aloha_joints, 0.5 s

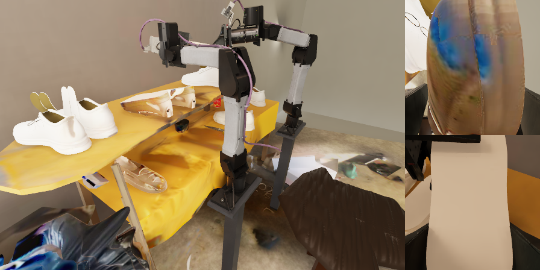R joints 59 89 100 -20 30 5, 304 40 489, 87 48 -12, 48 -88 -2, 69. L joints -9 91 89 1 53 -80, 392 90 485, 47 -88 -2, -13 -9 99, 87. Camera -270 870 615, 53 -71 -47, -80 -60 0
[-0.162, 1.596, 1.555, 0.012, 0.926, -1.388, 1.00, 1.030, 1.545, 1.750, -0.347, 0.519, 0.094, 0.79]

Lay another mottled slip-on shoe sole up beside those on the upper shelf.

[0.046, 1.492, 1.475, -0.026, 1.123, -1.366, 1.00, 1.034, 1.532, 1.741, -0.343, 0.544, 0.091, 0.33]
